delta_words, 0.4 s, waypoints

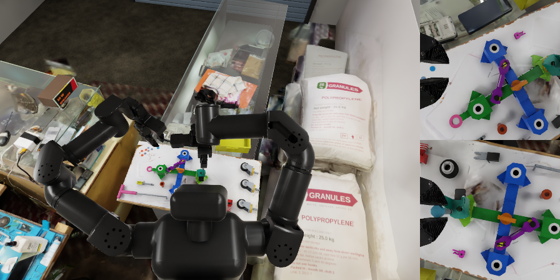R -3 959 503, -2 100 -3, -7 2 100, 16. L -209 957 612, 24 97 -2, -60 14 -78, 20. Camera 1091, 2 84 55, 100 -3 0

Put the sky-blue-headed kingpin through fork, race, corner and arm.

R left 9 down 9 near 6 tipaway 0 close 16 L left 8 down 1 away 4 tipnear 4 ccw 3 open 1
